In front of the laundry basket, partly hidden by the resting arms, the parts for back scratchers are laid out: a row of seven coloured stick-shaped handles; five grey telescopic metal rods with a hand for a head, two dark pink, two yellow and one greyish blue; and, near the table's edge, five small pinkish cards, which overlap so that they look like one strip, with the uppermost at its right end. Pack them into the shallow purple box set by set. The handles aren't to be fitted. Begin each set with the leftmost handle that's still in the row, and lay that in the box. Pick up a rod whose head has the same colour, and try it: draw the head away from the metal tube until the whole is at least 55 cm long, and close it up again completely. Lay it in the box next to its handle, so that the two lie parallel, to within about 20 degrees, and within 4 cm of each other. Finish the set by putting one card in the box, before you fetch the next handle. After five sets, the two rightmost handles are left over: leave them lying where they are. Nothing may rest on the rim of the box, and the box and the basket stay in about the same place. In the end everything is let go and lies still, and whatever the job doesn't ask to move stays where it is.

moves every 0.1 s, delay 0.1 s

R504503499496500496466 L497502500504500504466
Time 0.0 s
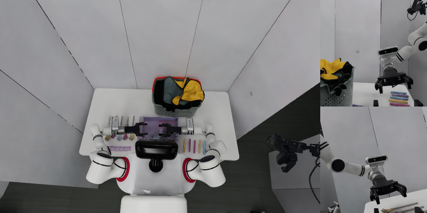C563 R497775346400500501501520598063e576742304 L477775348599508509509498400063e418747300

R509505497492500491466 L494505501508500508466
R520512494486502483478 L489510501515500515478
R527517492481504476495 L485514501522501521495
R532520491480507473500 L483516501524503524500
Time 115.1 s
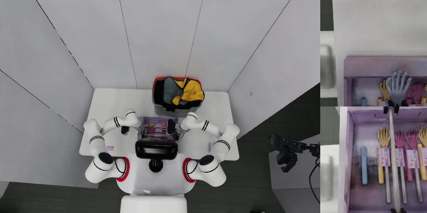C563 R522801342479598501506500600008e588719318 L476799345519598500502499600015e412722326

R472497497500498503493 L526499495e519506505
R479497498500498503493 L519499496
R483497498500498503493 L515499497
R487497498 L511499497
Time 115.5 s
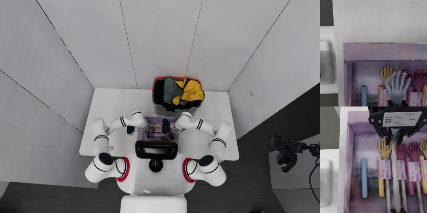C563 R516801343478598501505500600008e582720322 L484799344518598500503500600015e419724328

R488497497 L508498496
R489497497 L507499496
R490498497 L507499497
R490498497 L507499497
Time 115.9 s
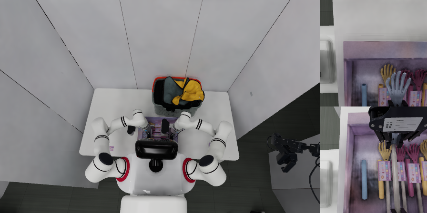C563 R515800343478598501505500600008e582720322 L484799344518598499503500600015e419724328

R490497497 L507499497
R492497498 L506499497
R494498498 L504499498
R496499499 L502499499
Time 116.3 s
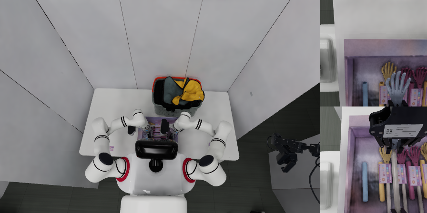C563 R513800343477597501504500600008e581720322 L485799344519598499503500600015e420724328

R497499499 L502499499
R497499499 L502499499500500499529
R497499499 L502499499500500499529
L498490500500500500523
R504501500 L492482500500500501505
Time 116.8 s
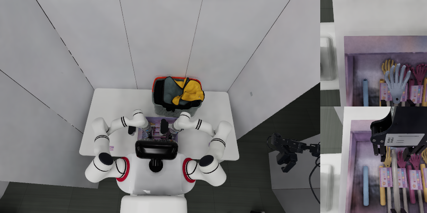C563 R511800342475597501503500600008e581720322 L487798343521598499504500600039e419723328

R507504493 L472483496501500502500
R511507486 L453489490500500504500
R514527479 L437504486499499506500
R513544477500500498493 L434514485500499506500
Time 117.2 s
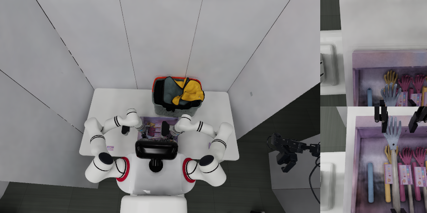C563 R514803338475597501503500600008e583722319 L475793341518598499505500600042e410721325

R506549483 L431519483500499506500
R496545495 L432519483500499506500
R496531500 L431518482499499506500
R497517498 L432518481499499506500
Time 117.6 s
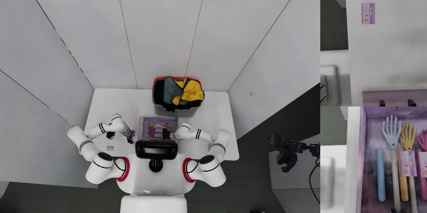C563 R515820333477597501503500600008e583730313 L448799336511599500506499600042e392719312

R499507500 L431518481500498506500e472493452
R501503499 L432518481500499506500e477491452
L436520481499498506500
R502501500 L440523483499498506500
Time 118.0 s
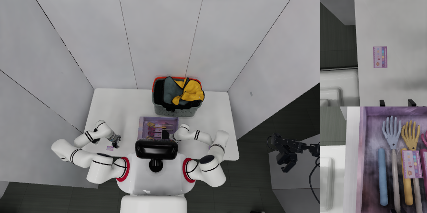C563 R514823333476597501503500600008e582732312 L422807330504600500507499600042e381716294

L461523488499499504500
L479521492
L494512497
L497504497
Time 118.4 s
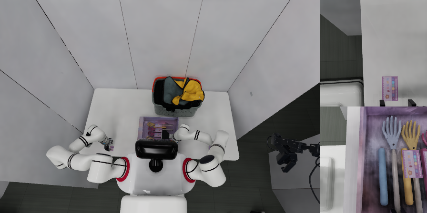C563 R515823333477597501503500600008e582732312 L408815327500600500506500600042e378715287

L498501498
L498501498
L498501498
L497501497
L498500498
L498500498
hold
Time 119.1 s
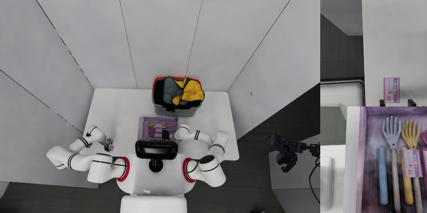C563 R515823333477597501503500600008e582732312 L408815327500600500506500600042e378716286

hold
hold
hold
R500499500500500500518 L500507500
R500499500500500500518 L500513500
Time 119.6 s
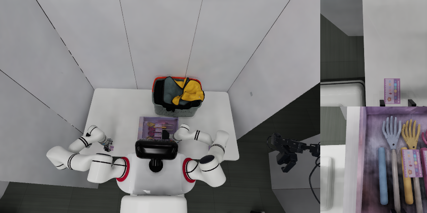C563 R515823333477597501503500600009e582732312 L407816327500600500506500600042e379716286

R502488499500500500514 L501520500
R505477499 L501525500
R510456502 L502518500
R515441502 L503509500
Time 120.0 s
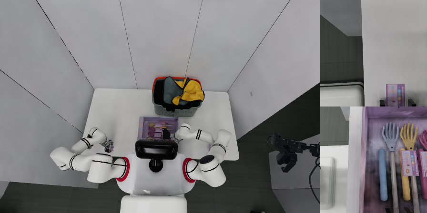C563 R516816332477597500503501600025e584729313 L407824326499600499506501600042e380720286

R513450503 L502504501
R511467501 L502502500
R505484500 L502501500
R501495500 L501501500
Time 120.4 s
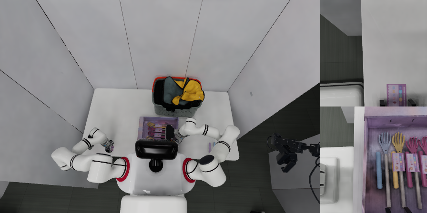C563 R521799333477597500503500600025e590720316 L407825326499600499506501600042e381721286

L501501500
L502501500
L502502500
L501501500
L501501500
L502501500
L502502500501499500480
L501502500501499500480
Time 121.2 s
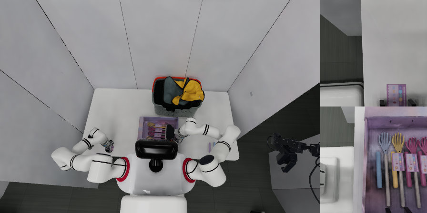C563 R521799333477597501503500600025e590720316 L407825327499600500506500600038e381721286

L501501499500500499487
L501501500500500499490
L501501500500499500490
L501501500500499500490
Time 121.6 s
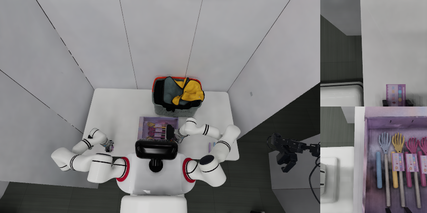C563 R521799333477597501503500600025e590720316 L407825327500600500506500600032e381721285

hold
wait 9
R508497504 L501492500
R516494507 L501482500
R536488514 L501462502
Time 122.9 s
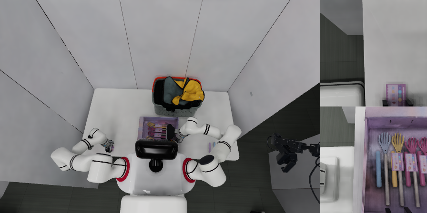C563 R523797333477597500502500600025e592718315 L408823326500600500506500600032e380719286

R551483519500502500500 L501447502
R559482522500503500500 L519450505500500500490
R558482520 L537459507498500501490
R543487515500503500500 L556478510498502500490
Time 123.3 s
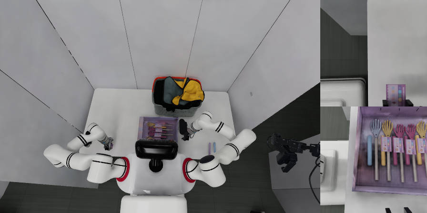C563 R539791339475597501501499600025e602710308 L410807326500600499504501600032e377712288

R529492510500503499500 L564493512498502500490
R514497503 L569499510497502499490
R506500501 L568498511498502499490
L568499510498501499490
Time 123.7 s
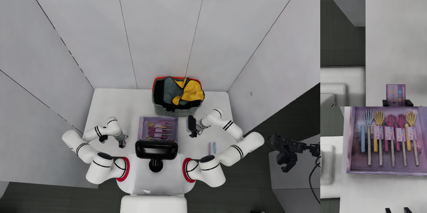C563 R552787343476597502504499600025e607705303 L438801328499600494503506600032e392719310

L568499510497501499490
L568499509497502500490
L568498508497502500490e566508528
L569498507497501499490e566504521
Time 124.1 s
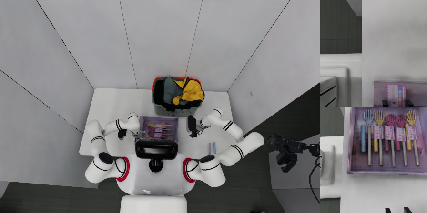C563 R552787343476597501504499600025e607705303 L465801331499599489503511599032e416724325

L569499508497500499490
L562514506
L556528503498501499490
L532538499
